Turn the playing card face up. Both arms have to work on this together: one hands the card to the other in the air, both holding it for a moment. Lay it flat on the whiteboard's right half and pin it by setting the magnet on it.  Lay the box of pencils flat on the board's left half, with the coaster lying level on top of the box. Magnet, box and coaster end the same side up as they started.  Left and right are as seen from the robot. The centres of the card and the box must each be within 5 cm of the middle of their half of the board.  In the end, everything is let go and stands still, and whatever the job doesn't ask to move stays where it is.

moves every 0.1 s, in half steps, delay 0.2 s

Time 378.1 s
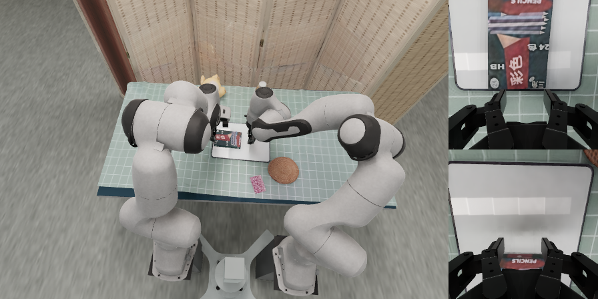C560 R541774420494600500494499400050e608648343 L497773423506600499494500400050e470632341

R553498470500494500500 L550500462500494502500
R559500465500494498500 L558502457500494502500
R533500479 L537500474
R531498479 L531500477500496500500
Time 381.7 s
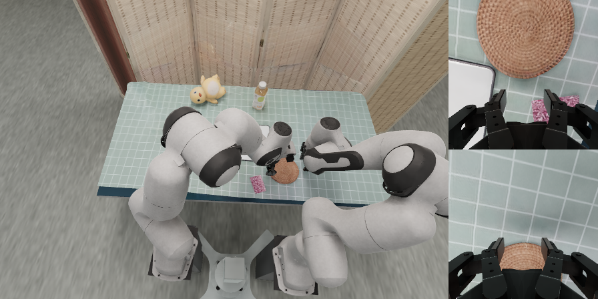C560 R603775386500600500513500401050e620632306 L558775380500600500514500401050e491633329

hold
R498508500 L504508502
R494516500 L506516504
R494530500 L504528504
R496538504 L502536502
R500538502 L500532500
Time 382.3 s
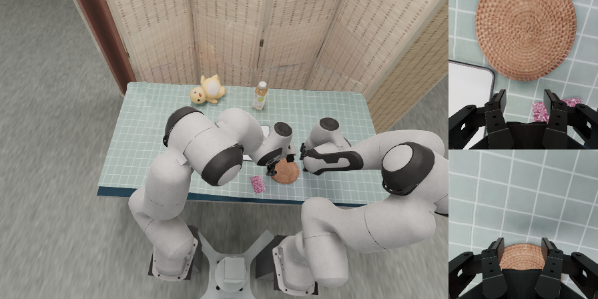C560 R603777386500600499513499401050e621633307 L559777381499600500514500401050e493634330

R500532504 L500528502
R500522504 L500514502
R500514504 L500510502
R496508502 L504504502
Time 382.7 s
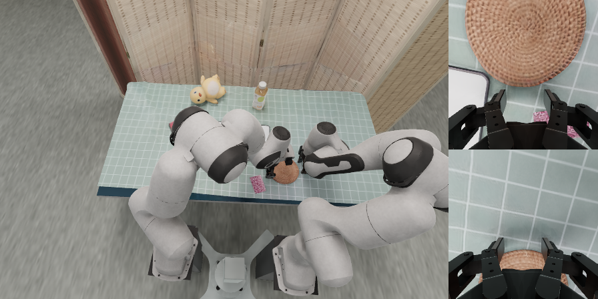C560 R602784386500600499513499401050e625636312 L559783380500600500513500401050e496637333

R494504500 L504502502
R490502498 L508500502
R490502498 L508500502
R490502498 L508500504
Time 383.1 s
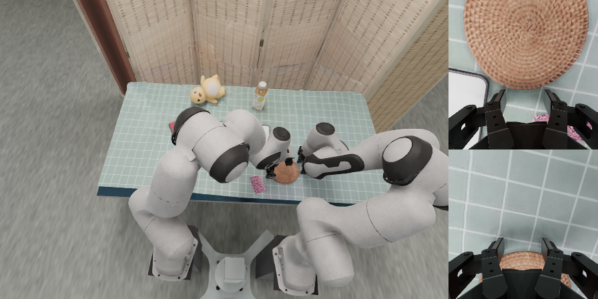C560 R602785386500600500513500401050e625637313 L559784381500600500513500401050e496638333

R490502498 L508500504
R490502498 L508500502
R490502498 L508500500
R490494500 L508492500
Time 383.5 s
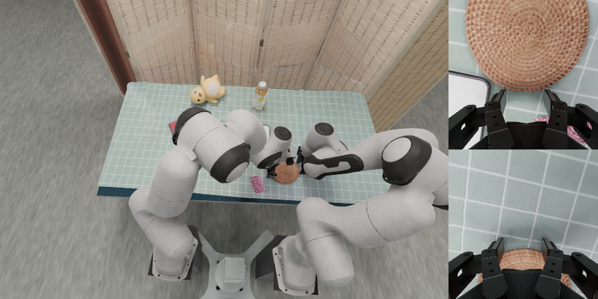C560 R601785386501600500513499401050e625637313 L560784381499600500514500401050e497638333

R490486500 L508484500
R490468500 L508464500
R490456498 L506450498
R490468496 L506462496
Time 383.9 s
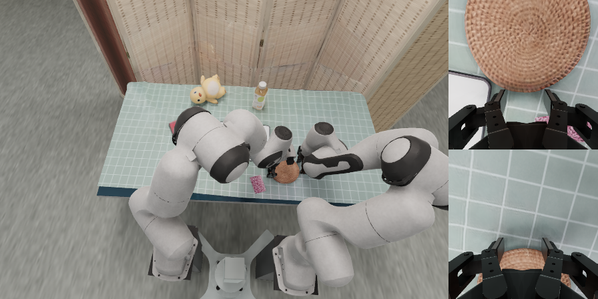C560 R601783386501600500513500401050e623636312 L560783381499600500514500401050e496638333

R490486496 L506484496
R490500498 L506500498
R492500500 L508498500
R490500500 L508496500
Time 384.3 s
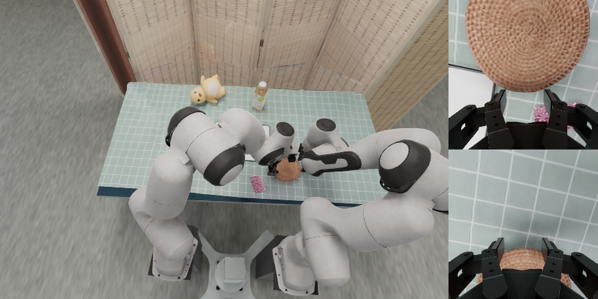C560 R601777386501600500513500401050e620632308 L560777381499600500514500401050e493635330

R490500500 L508496498
R492500500 L508496498
R492500500 L508496498
R492500500 L508496500
R492500500 L508496500
R492500500 L508496498
R492500500 L508496498
R492500500 L508496498
R492500500 L508496500
R492500500 L508496500
R484492507 L500488504
R474482511 L492478508
R453484524 L469478523
R437492533 L453486532
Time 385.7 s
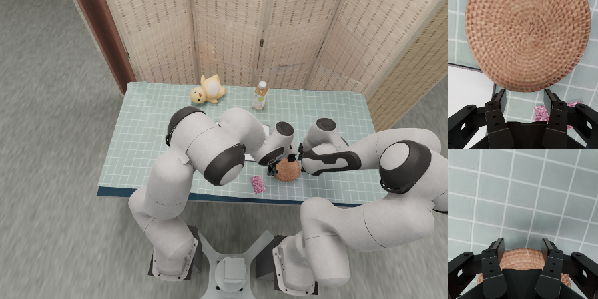C560 R600777387501600500513500401050e619632308 L559776382498600500514500401050e493635330

R453500524 L469496521
R457502524 L473498521
R451502528 L469496523
R435502535 L453496532
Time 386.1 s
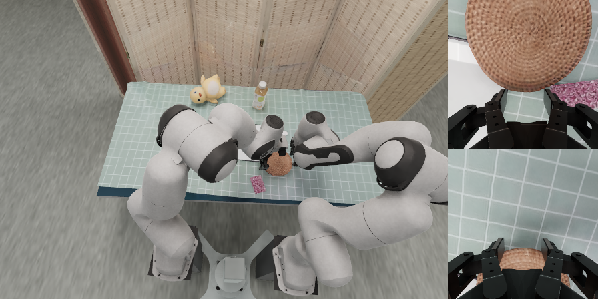C560 R591775392501600500513500401050e618633313 L550775387498600500514500401050e488632331

R434500539 L451494534
R441502535 L457494530
R443504535 L459494530
R440502537 L455496532
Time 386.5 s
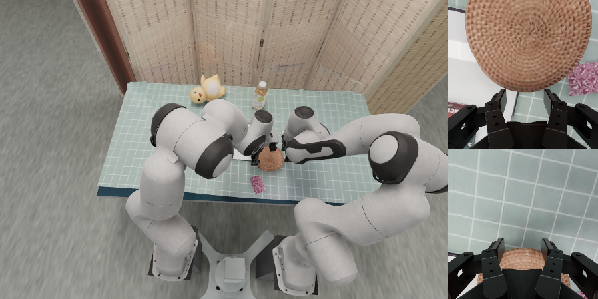C560 R580774399501600500513500401050e617635319 L539775394498600500514500401050e485632332

R440502537 L455496532
R441502535 L457496530
R441502535 L457496532
R440502537 L457496532
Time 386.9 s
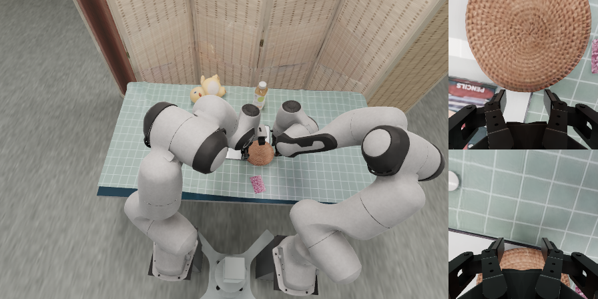C560 R569775406501600500513500401050e616639327 L528775401498600500514500401050e481631334

R442502537 L457496532
R440502537 L455496532
R440502537 L457496532
R441502535 L457496532
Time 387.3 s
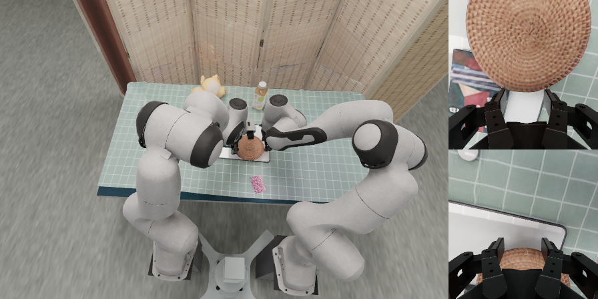C560 R557775413501600500513499401050e613643335 L517775408499600500514500401050e478631336

R442502537 L457498532
R442502539 L457498534
R442502537 L459498532
R440502537 L455500534
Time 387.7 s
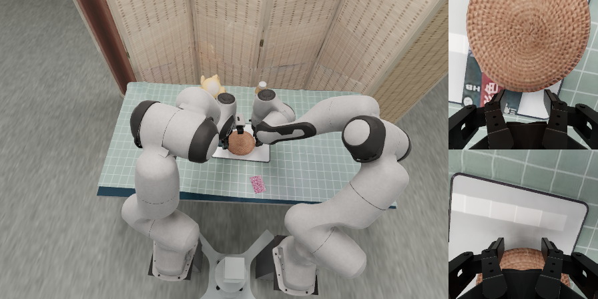C560 R546775419501600500513499401050e609648343 L506774415499600500514500401050e475631338

R442504539 L457500534
R455504528 L473500525
R469514519 L485510515
R479520513 L494518510
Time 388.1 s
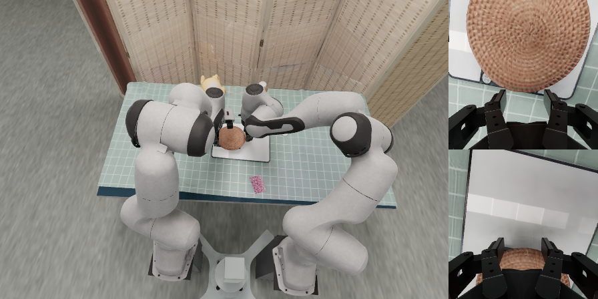C560 R535775426500600499513499401050e604653349 L494775422499600500514500401050e472632341

R481522513 L498520508
R486518509 L502516504
R496506504 L512504499
R496500504 L512500499
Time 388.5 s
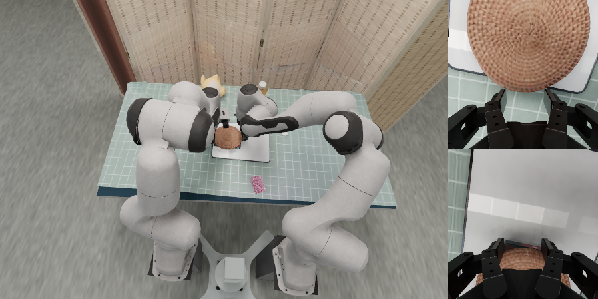C560 R532779428501600499513499401050e601657353 L491778424499600500514500401050e472634344

R500498504 L502498498
R508500506 L496498498
R512496505 L492496496
R518494503 L488492495
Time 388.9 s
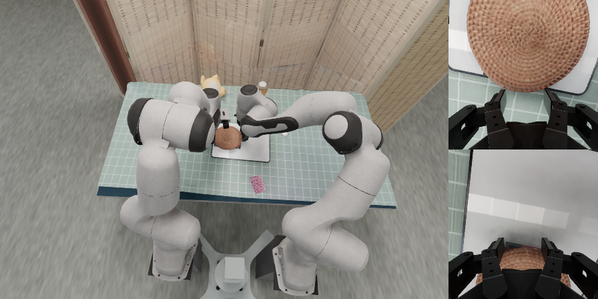C560 R532779429501600499513499401050e601657353 L491779424499600500514500401050e472634344

R514468503 L490468494
R510446502 L494444496
R508450500 L498450494
R508474498 L496474494
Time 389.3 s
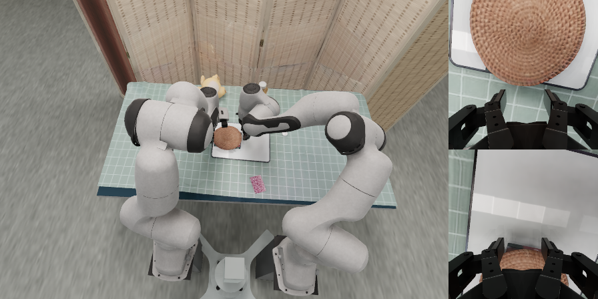C560 R533776429499600500513500401050e602656352 L490775424500600501514501401050e471633342

R508500500 L496502494
R508502504 L496502498
R508500504
R506500504 L496498498
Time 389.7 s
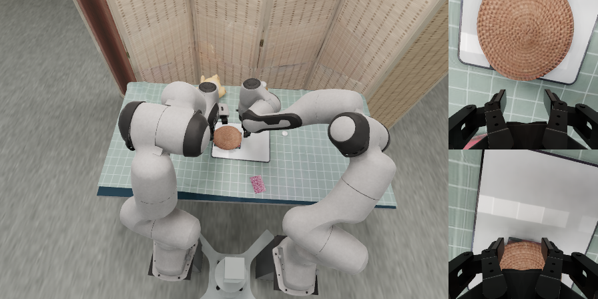C560 R533771429500600499513499401050e602653349 L490770423500600500513500401050e469630338

R506500504
R506500504
R504500502
hold
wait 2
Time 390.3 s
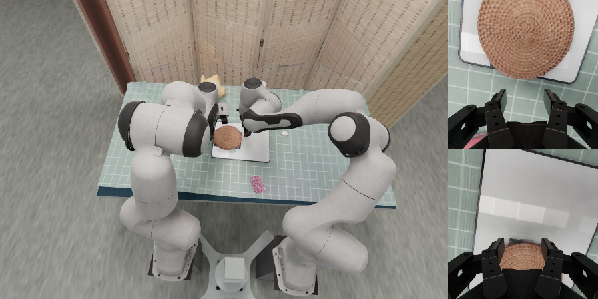C560 R534771429500600499513499401050e603653349 L489770423500600500514500401050e469630338

hold
R505500486500510500520
R507502472500520500520
R512504445500524502516
R513502431502526502508
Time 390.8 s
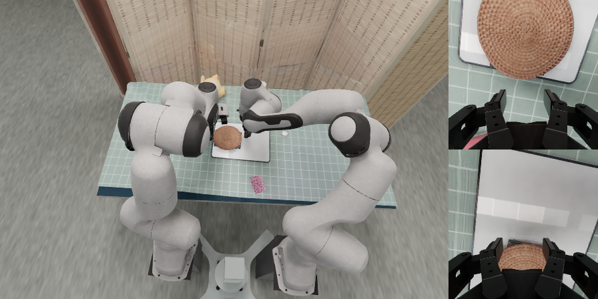C560 R535771428500600499508499400058e603652348 L489770423500600500514500401050e469630338

R515502429502526500500
R513502431500526500500
R511502431500526500500
R515504429500524502500
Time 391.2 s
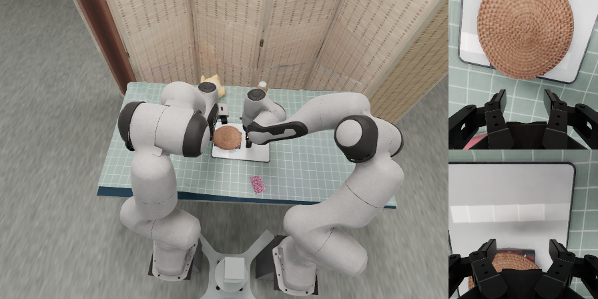C560 R537772415500600500489500401070e603644341 L489770423500600500514500401050e469630338

R512500455502514502500
R508500456500516502500
R510502446500524500500
R515506423500526500500
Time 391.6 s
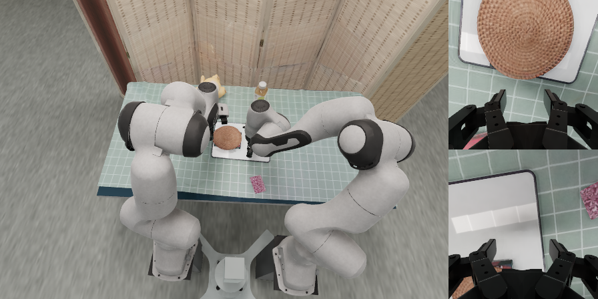C560 R540773403500600500474500403070e602638334 L489770423500600500514500401050e469630338

R510502452502514500500
R510500458500514500500
R512500447500524502500
R517504425500526500500
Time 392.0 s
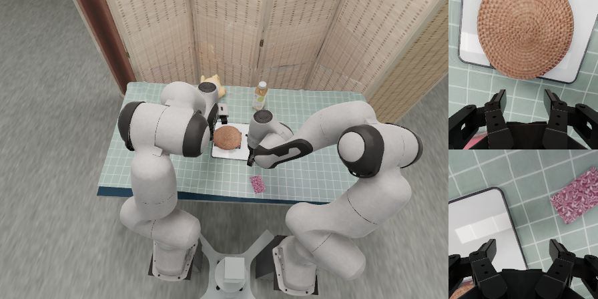C560 R542774392500600500460500408070e599632327 L489770423500600500514500401050e469630338

R510502450502514500500
R504500466500514500500
R507500468500518502500
R512504457500516500500
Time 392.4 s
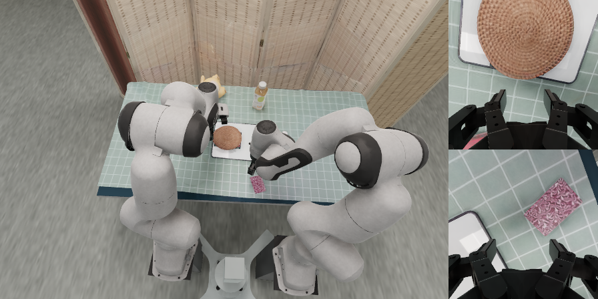C560 R544774381500600500448500415070e594628320 L489770423500600500514500401050e469630338

R506502464502514500500
R503500476500512500500
R505500482500508500500
R505502484500510500500
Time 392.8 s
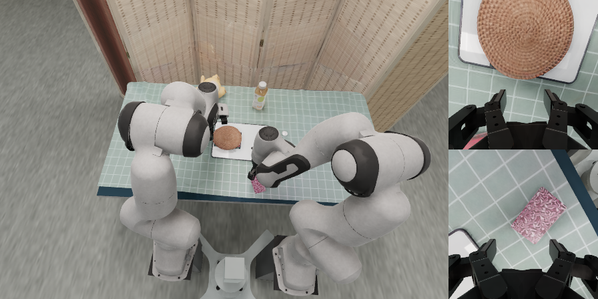C560 R546775374500600500439500421070e591625315 L489770423500600500514500401050e469630338

R503500486502516500500
R501500486502518500500
R503500486500516500500
R503502486500514500500
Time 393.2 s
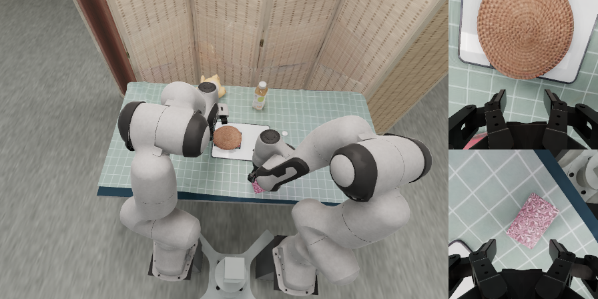C560 R547775371500600500431500427070e589624312 L489770423500600500514500401050e469630338

R504502492500526500500
R500500496500536500500e490498494
R500500500500538500500e486498495
R500500500500538500500
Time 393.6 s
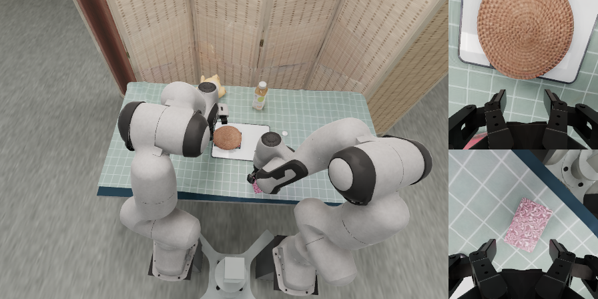C560 R547775368500600500420500440070e588623311 L489770423500600500514500401050e469630338

R502500500502538500500
R498500498502538500500
R500502498500526500500
R502502500500514500500e469496489
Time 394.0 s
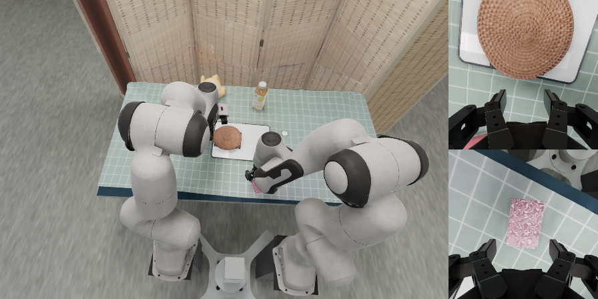C560 R547775369499600500406500465070e585623310 L489770423500600500514500401050e469630338

R500500500500506500500e474498491
hold
hold
hold
